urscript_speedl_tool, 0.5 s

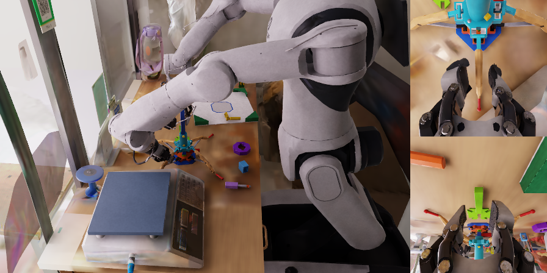R -99 790 1203, 2 97 -22, 99 1 12, 39. L -131 766 953, 37 79 48, 80 -1 -60, 30. Camera 825, 0 58 82, 100 0 0

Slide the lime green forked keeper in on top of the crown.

speedl(in_tool([0.000, 0.000, 0.000, 0.00, 0.00, 0.00]), a=5) # right
rq_move(170) # right
speedl(in_tool([0.000, 0.000, 0.020, -0.01, 0.00, 0.01]), a=5) # left
rq_move(255) # left
